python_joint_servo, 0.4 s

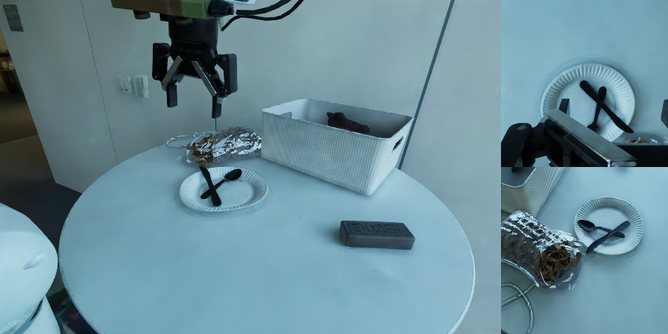R joints -3 -42 -10 -136 -3 95 -12, 323 -80 237, 1 9 -100, -2 100 9, 88. Camera -59 -349 354, 83 34 -44, 39 -92 3
arm.servo_j([-0.051, -0.733, -0.176, -2.378, -0.051, 1.662, -0.210])
arm.gripper.move(0.088)

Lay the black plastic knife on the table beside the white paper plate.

arm.servo_j([-0.003, -0.664, -0.178, -2.417, -0.059, 1.771, -0.310])
arm.gripper.move(0.043)
